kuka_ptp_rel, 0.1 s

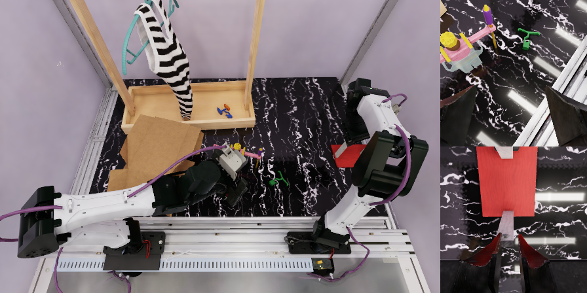R joints -16 103 85 -62 29 70, 335 -453 124, 0 -50 -86, -100 -2 1, 20. L joints -70 69 44 -1 -14 -9, 164 -30 181, 53 -73 -43, -80 -60 4, 88. Camera -118 7 853, 51 2 -86, 0 -100 -2

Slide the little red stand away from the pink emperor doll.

R: GRIP(8.6)
L: PTP_REL {A1 0.32, A2 -0.67, A3 -4.01, A4 4.75, A5 -0.07, A6 2.51}
